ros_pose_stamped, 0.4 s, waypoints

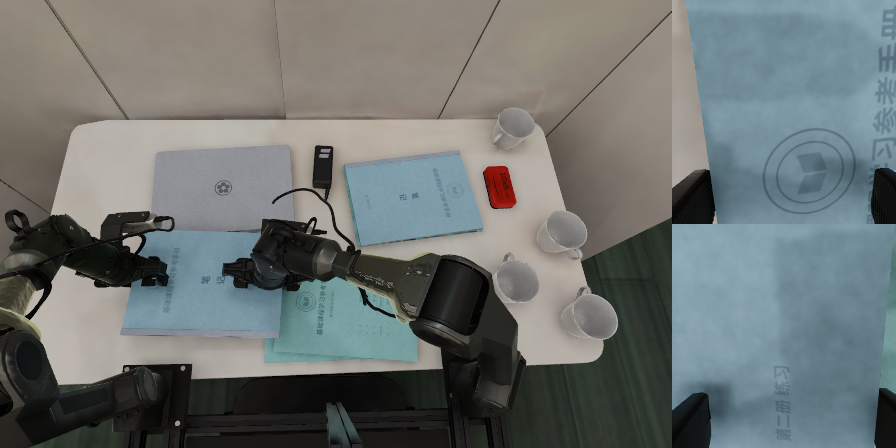R 197 91 84, 2 19 -98, -4 -98 -19, 67. L 205 321 88, -2 -22 -98, -6 -97 22, 68. Camera -8 1 864, 38 -6 -92, -4 -100 5
right_pose: {position: {x: 0.1971, y: 0.0910, z: 0.0844}, orientation: {x: -0.995, y: 0.022, z: -0.009, w: 0.095}}
right_gripper: {position: 0.0670}
left_pose: {position: {x: 0.2051, y: 0.3209, z: 0.0878}, orientation: {x: 0.994, y: -0.029, z: -0.005, w: 0.109}}
left_gripper: {position: 0.0679}

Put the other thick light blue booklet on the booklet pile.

right_pose: {position: {x: 0.2156, y: 0.0332, z: 0.0955}, orientation: {x: -0.992, y: 0.005, z: -0.019, w: 0.126}}
right_gripper: {position: 0.0664}
left_pose: {position: {x: 0.2154, y: 0.2444, z: 0.0904}, orientation: {x: 0.992, y: -0.008, z: 0.003, w: 0.125}}
left_gripper: {position: 0.0674}
